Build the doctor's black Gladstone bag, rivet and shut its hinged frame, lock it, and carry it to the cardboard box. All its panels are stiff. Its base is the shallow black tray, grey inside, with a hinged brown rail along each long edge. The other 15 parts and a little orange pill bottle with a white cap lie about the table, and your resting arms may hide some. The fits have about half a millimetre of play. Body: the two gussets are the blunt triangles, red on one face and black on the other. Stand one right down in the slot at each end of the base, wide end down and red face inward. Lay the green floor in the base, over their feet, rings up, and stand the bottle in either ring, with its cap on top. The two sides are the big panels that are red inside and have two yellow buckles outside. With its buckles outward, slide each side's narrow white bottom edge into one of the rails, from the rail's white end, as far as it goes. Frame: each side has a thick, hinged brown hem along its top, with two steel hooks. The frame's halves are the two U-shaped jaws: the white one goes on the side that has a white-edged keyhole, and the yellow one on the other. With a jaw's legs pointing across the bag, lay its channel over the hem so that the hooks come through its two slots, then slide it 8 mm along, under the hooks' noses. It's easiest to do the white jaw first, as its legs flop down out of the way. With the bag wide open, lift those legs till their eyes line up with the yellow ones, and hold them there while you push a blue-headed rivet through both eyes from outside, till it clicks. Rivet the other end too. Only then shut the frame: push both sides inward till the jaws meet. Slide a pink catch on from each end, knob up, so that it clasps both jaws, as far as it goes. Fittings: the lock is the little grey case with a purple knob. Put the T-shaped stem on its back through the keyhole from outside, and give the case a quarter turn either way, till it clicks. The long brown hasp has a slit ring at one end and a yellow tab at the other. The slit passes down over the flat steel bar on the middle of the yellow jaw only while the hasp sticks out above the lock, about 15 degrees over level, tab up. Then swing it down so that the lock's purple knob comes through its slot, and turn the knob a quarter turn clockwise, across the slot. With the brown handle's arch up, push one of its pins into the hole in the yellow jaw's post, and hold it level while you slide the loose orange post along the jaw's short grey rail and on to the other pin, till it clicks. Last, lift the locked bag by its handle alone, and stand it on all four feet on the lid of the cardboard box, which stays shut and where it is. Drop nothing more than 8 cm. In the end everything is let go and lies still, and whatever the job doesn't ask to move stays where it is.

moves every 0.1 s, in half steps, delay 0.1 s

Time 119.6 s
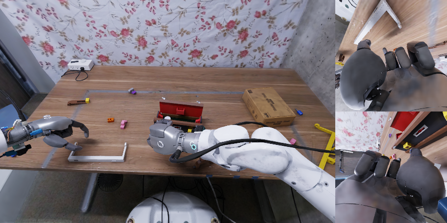C547 R496627341497555584599511496039e602594253 L418638337538592492504508600044e380551233

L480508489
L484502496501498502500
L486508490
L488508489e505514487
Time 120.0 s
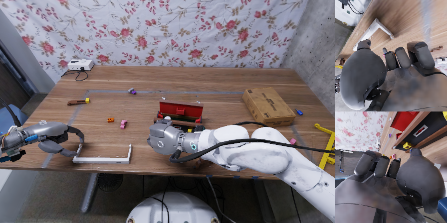C547 R496627341497555584599511496039e602594253 L414641334536593491502509600044e381556229

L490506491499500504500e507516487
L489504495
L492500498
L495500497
